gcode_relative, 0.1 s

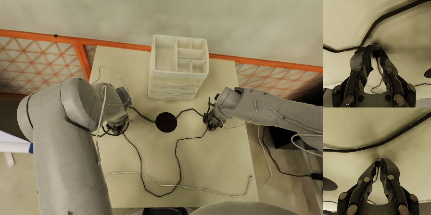R 476 -130 12, 0 0 -100, -48 -88 0, 7. L 432 294 13, 0 0 -100, 57 -82 0, 13. Camera 125 211 863, 44 -11 -89, 2 -99 14

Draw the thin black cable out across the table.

T1 G91 G1 X0.1 Y-0.3 Z-0.1 A0.0 B0.0 C0.0 S0.0
T2 G91 G1 X-0.3 Y0.0 Z-0.1 A0.0 B0.0 C0.0 S0.0
